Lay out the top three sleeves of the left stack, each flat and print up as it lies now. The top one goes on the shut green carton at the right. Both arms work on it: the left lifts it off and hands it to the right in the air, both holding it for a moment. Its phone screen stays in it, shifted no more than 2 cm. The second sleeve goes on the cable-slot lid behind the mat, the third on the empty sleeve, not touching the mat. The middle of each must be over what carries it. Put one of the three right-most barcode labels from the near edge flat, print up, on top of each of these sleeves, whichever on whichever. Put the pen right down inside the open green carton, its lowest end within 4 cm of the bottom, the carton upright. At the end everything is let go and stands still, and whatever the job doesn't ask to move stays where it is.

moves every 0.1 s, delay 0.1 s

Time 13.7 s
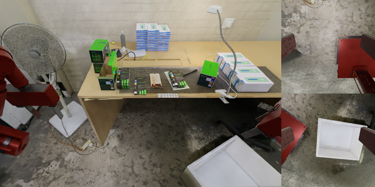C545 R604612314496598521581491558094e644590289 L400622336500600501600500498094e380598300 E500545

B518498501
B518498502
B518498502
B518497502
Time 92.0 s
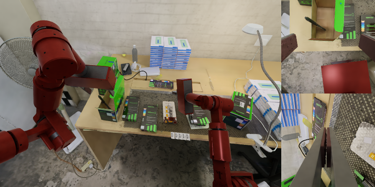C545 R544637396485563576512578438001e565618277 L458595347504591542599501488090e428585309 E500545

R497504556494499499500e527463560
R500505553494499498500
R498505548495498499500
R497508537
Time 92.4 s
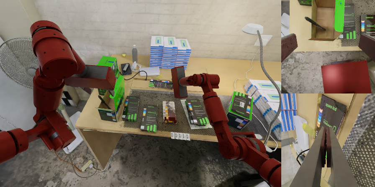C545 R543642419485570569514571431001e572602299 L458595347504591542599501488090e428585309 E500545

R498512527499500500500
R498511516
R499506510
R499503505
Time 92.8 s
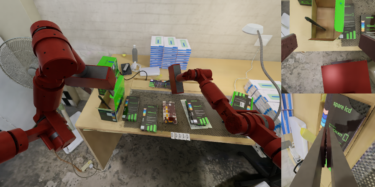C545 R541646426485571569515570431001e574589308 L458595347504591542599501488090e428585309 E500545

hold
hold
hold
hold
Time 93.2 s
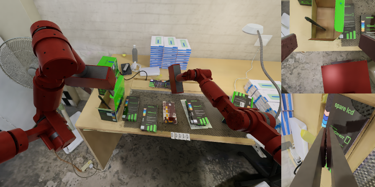C545 R542647427485571569514571431001e575587309 L458595347504591542599501488090e428585309 E500545

R500500500500500500530
R500500500500500500530
R500499500500500500516
hold
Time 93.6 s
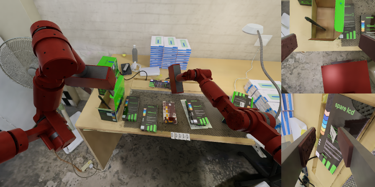C545 R542647427485571569514571431030e575587309 L458595347504591542599501488090e428585309 E500545

hold
hold
R501500493
R503499486
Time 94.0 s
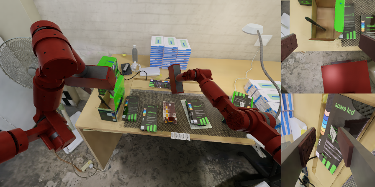C545 R542646427485570570514571431030e574590307 L458595347504591542599501488090e428585309 E500545

R504496477
R505490472
R504483463501500500500
R503476456503501500500
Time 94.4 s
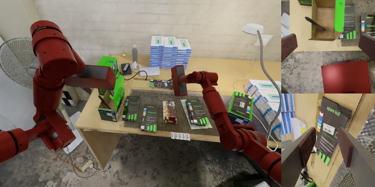C545 R545640415486570570514572432030e571605295 L458595347504591542599501488090e428585309 E500545

R500485448506502501500
R497494442509502502500e506548444
R496498440510502502500e515544442
R499496441510502501500
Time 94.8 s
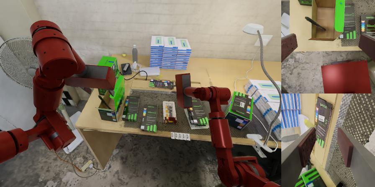C545 R544635391486559579510580441030e570622273 L458595347504591542599501488090e428585309 E500545

R498497441510502501500
R498496441510502501500e514523436
R498497441509502501500e519517436
R499497442510502501500
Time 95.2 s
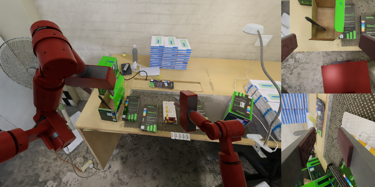C545 R544632366488546588506589455030e575633245 L458595347504591542599501488090e428585309 E500545

R502502443509502501500
R506507444507501501500
R511514447505500501500e529490431
R515520450505499500500
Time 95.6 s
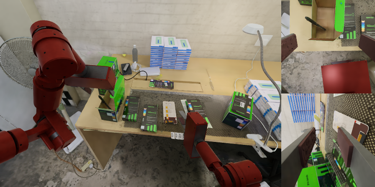C545 R547634342489534593503594466030e584631214 L458595347504591542599501488090e428585309 E500545

R520525452504499499500
R522529452503498500500
R517523462
R513517472501499499500e500474466
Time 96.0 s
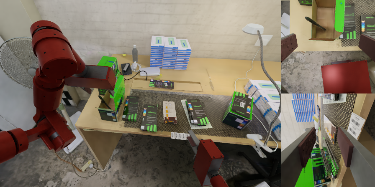C545 R554643325487529595503596471030e595623192 L458595347505591542599501488090e428585309 E500545

R507507487e496485482
R502503496
hold
hold
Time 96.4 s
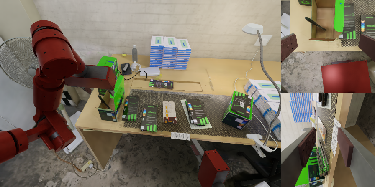C545 R557647320487528595504596472030e595618185 L458595347504591542599501488090e428585309 E500545

hold
R501503502504501500512
R501508503507502501512
R502514505512504502500
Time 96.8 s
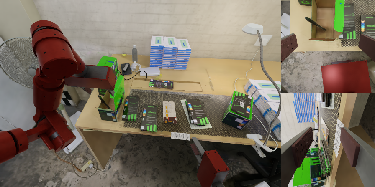C545 R557648321488522597503598478042e586616185 L458595347504591542599501488090e428585309 E500545

R503517508517506502500
R501514509511505502500
R501506513506503501500
R499503515503501500500e507513514
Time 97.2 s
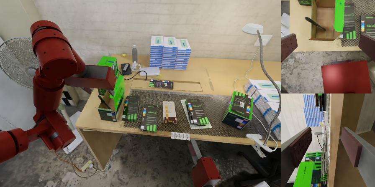C545 R558654324494506600500600494042e567614189 L458595347504591542599501488090e428585309 E500545

R499502515e514514510
R500500508
hold
hold
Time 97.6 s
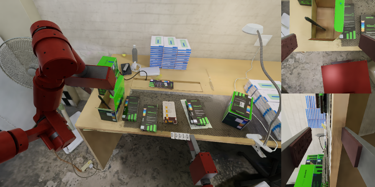C545 R558654329495504600500600496042e569618193 L458595347504591542599501488090e428585309 E500545

hold
hold
R500500500500500500460
R500499500500500500460
R500499500500500500476
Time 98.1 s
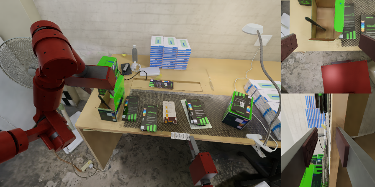C545 R558654329495504600500600496005e569618193 L458595347504591542599501488090e428585309 E500545

hold
hold
hold
hold
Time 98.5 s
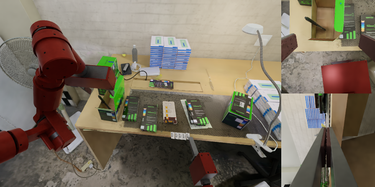C545 R558654329495504600500600496001e569618192 L458595347504591542599501488090e428585309 E500545

R500488500
R500477499
R493466505498499500500
R486458512495498500500
R473466521486494498500e546529524
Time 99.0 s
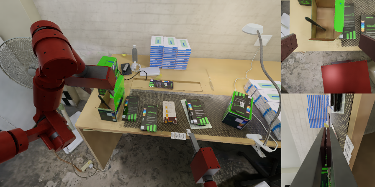C545 R555641331493508599500600492001e574620194 L458595347504591542599501488090e428585309 E500545

R462478528477491496500e544546560
R451484528473488496500e510542586
R443485528472486496500e473528601
R438492525474486495500e454511602
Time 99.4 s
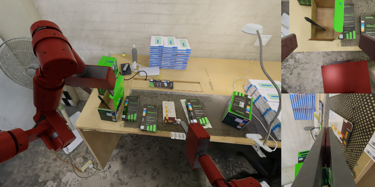C545 R540636342484542589509591459000e577630217 L458595347505591542599501488090e428585309 E500545

R437496521476487495500e451495596
R449503519482490496500
R455508517485491496500
R470512516490495497500e495489545
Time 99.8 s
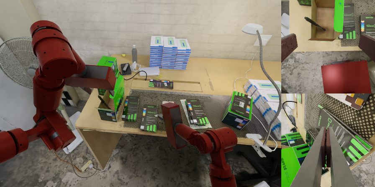C545 R518637349474566571523575438000e563630247 L458595347504591542599501488090e428585309 E500545

R482513517496498499500e513497534
R492513513
R496509509
R499504504e512502509
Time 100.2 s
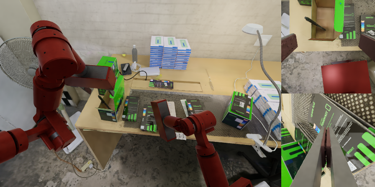C545 R511644356474571565526570434000e563627260 L458595347504591542599501488090e428585309 E500545

Re511502508
hold
hold
hold
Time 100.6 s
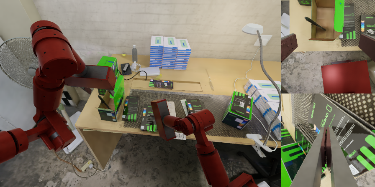C545 R511644356474571565527570434000e566627262 L458595347504591542599501488090e428585309 E500545

hold
hold
R500500500500500500530
R500500500500500500530
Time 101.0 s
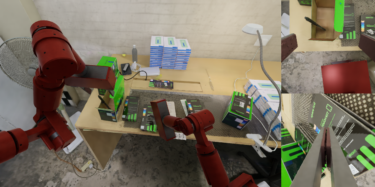C545 R511644356474571565527570434007e565627262 L458595347504591542599501488090e428585309 E500545

R500500500500500500516
hold
hold
hold
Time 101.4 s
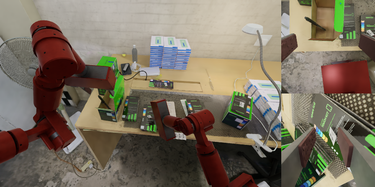C545 R511644356474571565527570434030e566628261 L458595347504591542599501488090e428585309 E500545

R502499494
R504499488
R507497482e517506499
R509493479e521506502
